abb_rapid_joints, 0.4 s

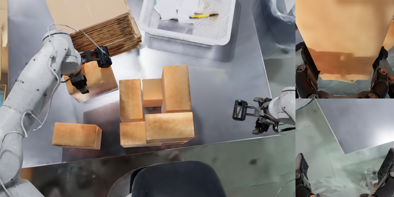R joints -93 30 79 -116 -12 -39 43, 312 -398 191, 4 9 -100, 94 -35 0, 120. L joints -34 -60 33 -70 -18 -47 -74, 509 220 299, 0 -1 -100, -98 -21 0, 89. Camera 189 28 1261, 22 -3 -97, -13 -99 0
T_ROB_R: MoveAbsJ [-92.8,29.9,79.3,-115.6,-12.0,-38.6,43.2], vmax, fine, tool0;
T_ROB_R: g_MoveTo 119.8;
T_ROB_L: MoveAbsJ [-34.4,-60.3,33.2,-70.2,-18.1,-46.5,-73.9], vmax, fine, tool0;
T_ROB_L: g_MoveTo 88.7;

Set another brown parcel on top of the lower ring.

T_ROB_R: g_MoveTo 120.2;
T_ROB_L: MoveAbsJ [-33.3,-73.5,28.7,-69.1,-18.3,-48.4,-72.6], vmax, fine, tool0;
T_ROB_L: g_MoveTo 65.6;
